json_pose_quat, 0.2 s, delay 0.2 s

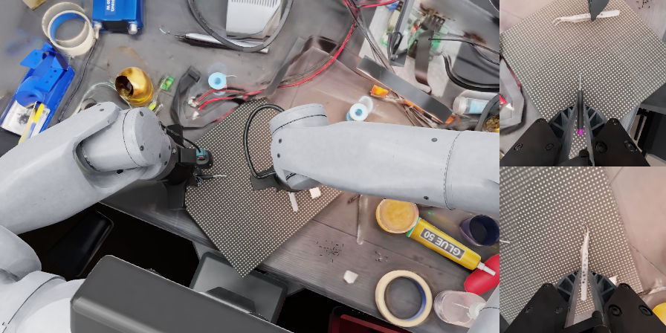R 281 -20 31, 0 0 -100, 62 -78 0, 11. L 226 141 32, 13 -28 -95, -90 -44 1, 10. Camera 106 -15 874, 20 8 -98, 38 -93 0
{"right": {"position": [0.281, -0.020, 0.031], "rotation": [0.002, 0.945, 0.328, 0.001], "gripper": 0.011}, "left": {"position": [0.226, 0.141, 0.032], "rotation": [0.086, 0.839, -0.520, 0.132], "gripper": 0.010}}

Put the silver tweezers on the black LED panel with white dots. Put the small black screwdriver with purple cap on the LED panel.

{"right": {"position": [0.281, -0.020, 0.034], "rotation": [0.001, 0.945, 0.328, 0.001], "gripper": 0.030}, "left": {"position": [0.227, 0.140, 0.036], "rotation": [0.087, 0.839, -0.520, 0.132], "gripper": 0.030}}
